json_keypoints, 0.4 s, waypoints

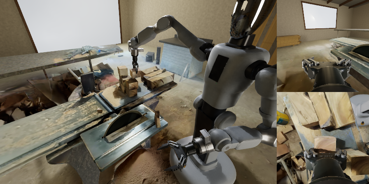R 359 -709 154, -2 0 -100, 2 100 0, 84. L 546 220 117, 96 -15 -24, -16 -99 -2, 102. Camera 761 528 720, -28 -80 -53, -94 33 0
{"right": {"points": [362.3, -708.6, 274.4, 358.3, -761.0, 154.7, 360.5, -657.2, 154.3]}, "left": {"points": [430.6, 237.5, 146.1, 536.1, 159.7, 115.7, 555.1, 280.0, 117.7]}}

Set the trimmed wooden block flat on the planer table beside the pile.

{"right": {"points": [372.4, -736.9, 223.6, 369.3, -769.6, 104.0, 370.5, -706.6, 103.3]}}
